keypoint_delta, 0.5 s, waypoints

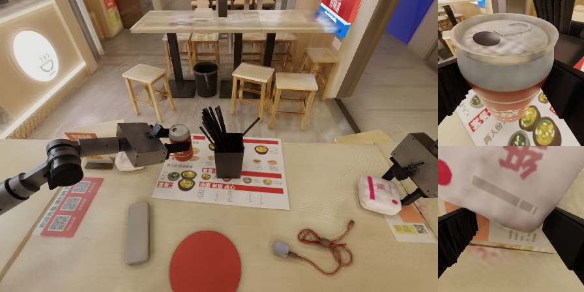R 512 545 334, -5 100 -1, -9 0 100, 72. L -134 451 463, 73 43 53, 59 0 -80, 66. Base. Camera 579, -2 72 69, 100 2 0

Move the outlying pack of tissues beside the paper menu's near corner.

R478501501486498499487499499 L503505500493499509505499492 B500500500
